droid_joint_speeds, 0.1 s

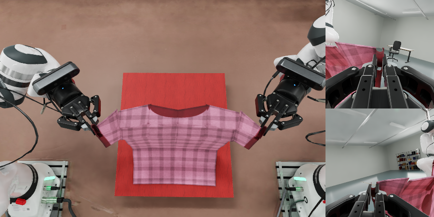R joints 49 -14 -33 -156 62 70 -135, 115 -228 387, -76 64 14, 62 77 -17, 12. L joints -55 -10 40 -156 -66 70 138, 119 214 387, -72 -66 21, -64 75 15, 12. Camera -48 24 1033, 32 2 -95, 0 -100 -2

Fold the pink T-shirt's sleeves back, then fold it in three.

[-0.21, 0.29, -0.15, -0.12, 0.30, 0.24, 0.38, 1.00, 0.17, 0.18, 0.12, -0.19, -0.37, 0.34, -0.34, 0.99]
